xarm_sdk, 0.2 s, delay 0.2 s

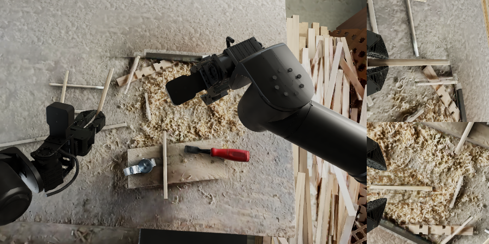R 526 39 140, 15 22 -96, 84 49 24, 45. L 448 344 66, 68 -5 -73, -15 -99 -7, 12. Camera 295 58 761, 21 3 -98, 7 -100 -2
right.set_servo_cartesian([526.3, 38.7, 139.8, 166.0, -6.7, 121.8])
right.set_gripper_position(402)
left.set_servo_cartesian([448.4, 344.0, 66.0, -174.2, -42.6, -12.7])
left.set_gripper_position(108)

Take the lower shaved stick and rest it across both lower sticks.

right.set_servo_cartesian([526.3, 38.6, 139.7, 165.9, -6.7, 121.8])
right.set_gripper_position(407)
left.set_servo_cartesian([444.4, 388.4, 44.3, -175.6, -42.3, -3.4])
left.set_gripper_position(0)
